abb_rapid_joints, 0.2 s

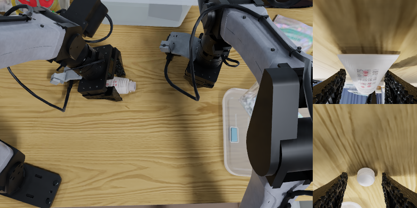R joints 24 119 86 -58 0 -63, 349 -74 17, -1 -1 -100, 100 -5 -1, 54. L joints -11 92 42 -28 31 -117, 258 92 17, 8 -55 -83, 98 20 -4, 60. Camera -2 -1 707, 34 0 -94, 30 -95 11
T_ROB_R: MoveAbsJ [24.1,119.2,86.1,-57.6,0.4,-63.4], vmax, fine, tool0;
T_ROB_R: g_MoveTo 53.9;
T_ROB_L: MoveAbsJ [-10.8,91.6,42.3,-28.1,31.0,-116.6], vmax, fine, tool0;
T_ROB_L: g_MoveTo 59.8;

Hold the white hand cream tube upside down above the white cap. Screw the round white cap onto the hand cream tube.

T_ROB_R: MoveAbsJ [24.0,119.3,85.3,-56.4,0.4,-63.4], vmax, fine, tool0;
T_ROB_R: g_MoveTo 53.5;
T_ROB_L: MoveAbsJ [-11.3,91.6,42.1,-26.3,30.9,-116.6], vmax, fine, tool0;
